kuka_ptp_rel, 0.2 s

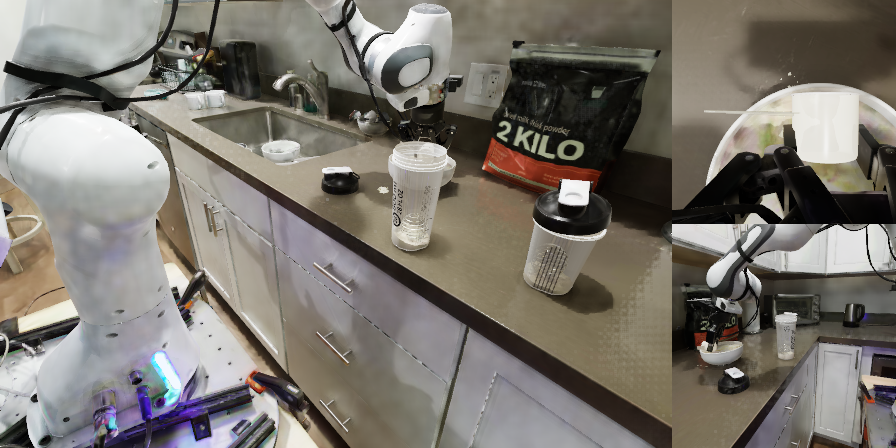R joints 13 26 -10 -106 22 150 144, 722 53 70, 32 13 -94, 41 -91 2, 45. Camera -22 -468 387, 56 66 -51, 76 -65 -1

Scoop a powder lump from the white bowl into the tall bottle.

PTP_REL {A1 -1.14, A2 -1.05, A3 1.66, A4 -2.90, A5 4.58, A6 4.59, A7 -4.51}
GRIP(4.1)
